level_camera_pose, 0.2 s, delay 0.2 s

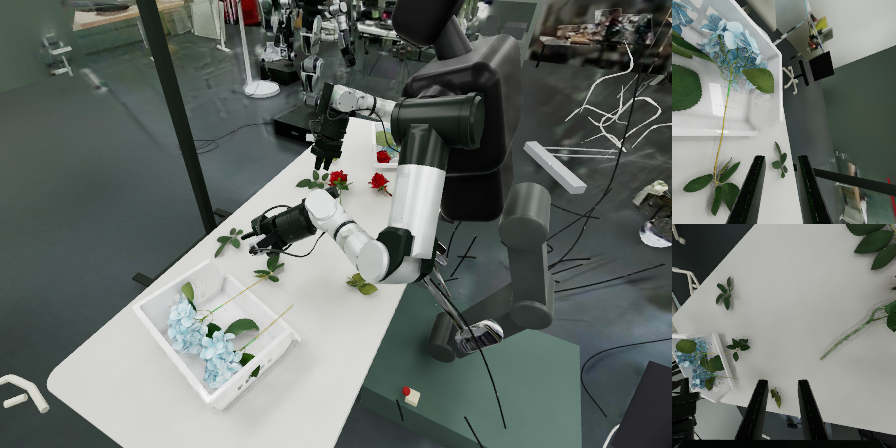R -51 647 1048, -29 92 -26, 70 39 60, 31. L -237 662 685, -88 48 2, -43 -81 41, 31. Camera 880, 0 66 75, 100 1 0
R487662512471592474570539560031 L441666421412548502457419541031

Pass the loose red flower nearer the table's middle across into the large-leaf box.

R498686515489599500593511534032 L441665421412548502457419541032
